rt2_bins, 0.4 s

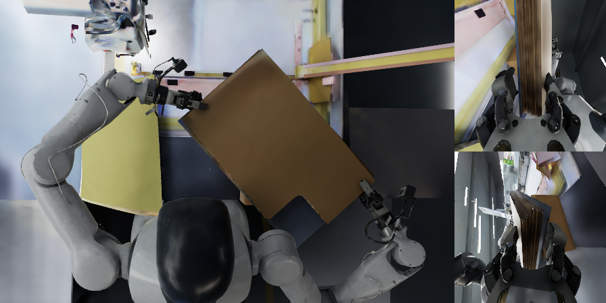R 196 -537 188, 84 46 -28, -19 -24 -95, 56. L 443 -29 185, -17 -96 -24, -28 -19 94, 54. Camera 270 -10 1417, 2 -8 -100, 0 -100 8

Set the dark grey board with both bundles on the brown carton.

0 79 115 112 127 129 110 147 114 95 112 127 128 110 152
